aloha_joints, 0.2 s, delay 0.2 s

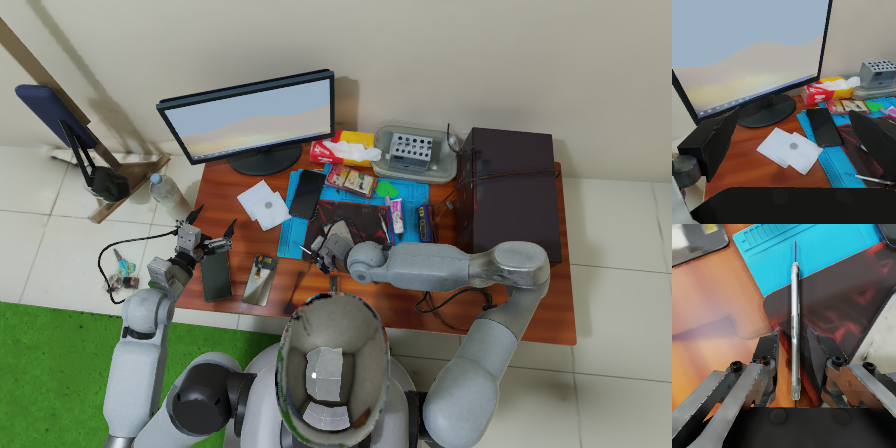R joints 19 60 -82 107 90 -31 24, 401 81 19, 25 47 -85, 88 -48 -1, 25. L joints 103 -56 -71 -135 -48 27 17, 415 325 277, 92 -27 -27, -28 -96 0, 92. Camera 19 5 1308, 36 2 -93, 10 -99 2
[1.801, -0.979, -1.243, -2.351, -0.836, 0.468, 0.299, 1.00, 0.328, 1.050, -1.439, 1.870, 1.576, -0.534, 0.412, 0.27]

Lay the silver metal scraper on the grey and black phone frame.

[1.801, -0.979, -1.243, -2.351, -0.836, 0.468, 0.299, 1.00, 0.368, 1.076, -1.498, 1.857, 1.595, -0.486, 0.406, 0.11]
